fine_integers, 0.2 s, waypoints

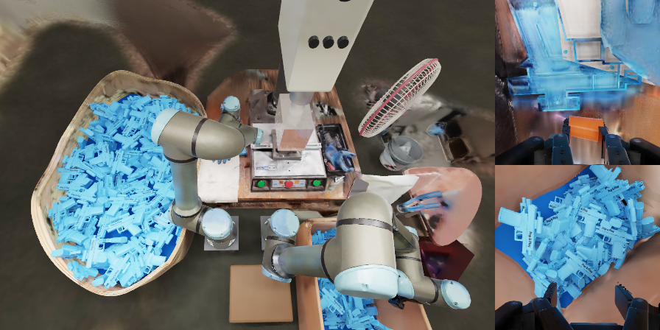R -244 -601 33, 0 0 -100, 75 -66 0, 67. L 575 82 32, 20 0 -98, 3 100 0, 30. Camera -191 32 1082, 46 -2 -89, -1 -100 2
-24411,-60094,3251,-28584,-13031,-34,6680,57457,8212,3238,488,29375,3,3003

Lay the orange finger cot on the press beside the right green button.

-24413,-60106,3258,-28566,-13042,-33,6680,56381,8076,8231,900,29274,-46,20
